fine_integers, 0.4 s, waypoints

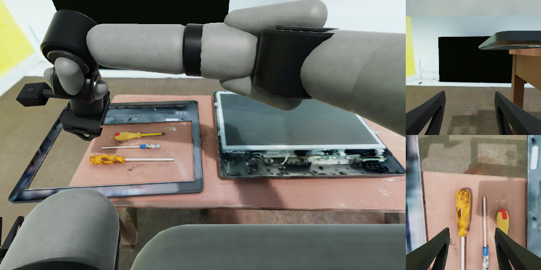R 391 323 140, 16 38 -91, 98 1 17, 47. L 246 560 -56, 95 4 32, 5 -100 -1, 51. Base. Camera 63 61 482, 67 -1 -74, 0 -100 1
39090,32324,13993,-20255,-21220,-5826,4681,24599,55964,-5619,-18004,-331,-25166,5110,0,0,0

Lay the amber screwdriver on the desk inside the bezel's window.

done
